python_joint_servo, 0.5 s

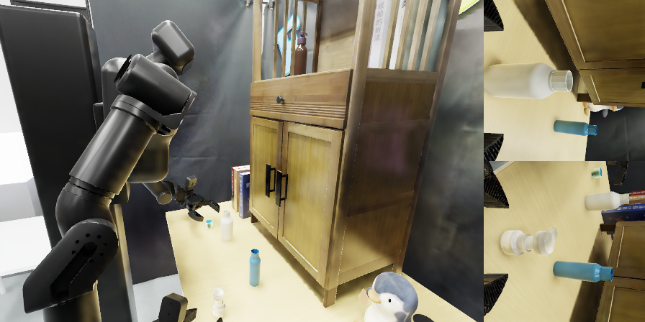R joints 30 -19 -3 -35 -11 -73 51, 80 -254 51, 65 66 -38, 71 -70 0, 72. L joints 16 25 -3 -50 17 -52 -65, 236 230 88, 48 -84 -26, -87 -50 0, 104. Camera -26 -759 644, 37 89 -27, 92 -39 0
right.servo_j([0.529, -0.324, -0.051, -0.607, -0.192, -1.283, 0.884])
right.gripper.move(0.072)
left.servo_j([0.278, 0.436, -0.047, -0.871, 0.301, -0.914, -1.127])
left.gripper.move(0.104)

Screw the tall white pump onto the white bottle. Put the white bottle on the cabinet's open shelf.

right.servo_j([0.461, -0.308, -0.043, -0.470, -0.231, -1.355, 0.937])
right.gripper.move(0.073)
left.gripper.move(0.103)
